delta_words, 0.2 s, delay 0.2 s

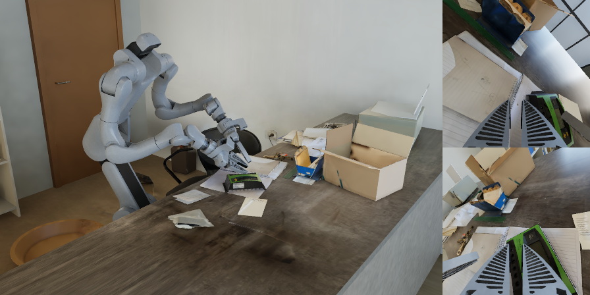R 110 763 1803, 75 59 28, -8 51 -85, 23. L 137 775 1950, 53 70 -48, -6 -54 -84, 22. Camera 856, 0 34 94, 100 0 0

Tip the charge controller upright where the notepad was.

R left 23 down 5 near 85 tipaway 1 ccw 11 tipright 1 close 23 L left 60 up 7 near 71 tipnear 7 ccw 7 tipleft 5 close 22
